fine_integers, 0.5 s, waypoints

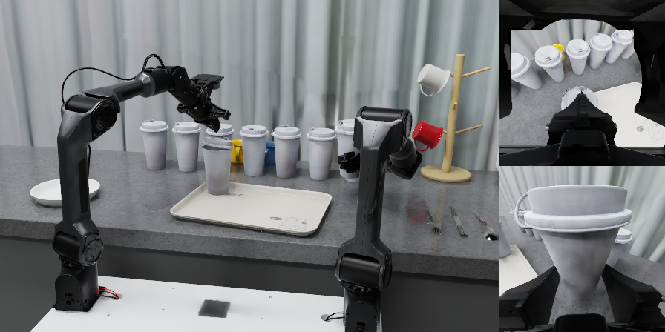R 468 -279 115, 82 54 -20, 56 -83 6, 67. L 426 95 199, 66 -31 -68, -42 -91 0, 0. Camera -910 -228 513, 94 16 -30, 17 -99 0
46759,-27887,11540,-20947,-6971,-17489,6709,42586,9521,19935,26683,-5888,11584,0

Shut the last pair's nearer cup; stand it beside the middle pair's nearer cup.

57020,-38950,9457,-21190,-6165,-17558,6356,42583,9514,19935,26679,-5893,11582,0
